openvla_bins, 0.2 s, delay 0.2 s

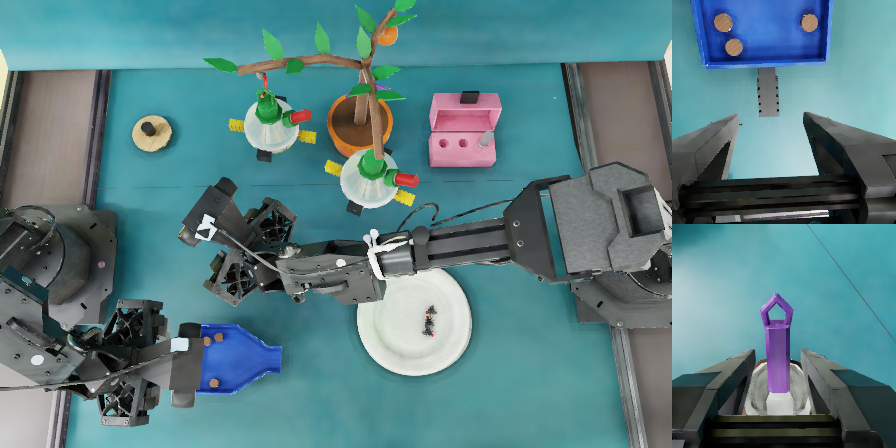R -158 28 730, -54 -13 83, 54 -81 23, 33. L -244 192 679, 17 27 95, -2 96 -27, 47. Camera 796, 0 -26 -97

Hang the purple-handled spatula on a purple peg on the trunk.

128 128 128 128 128 128 115 128 128 128 128 128 128 179
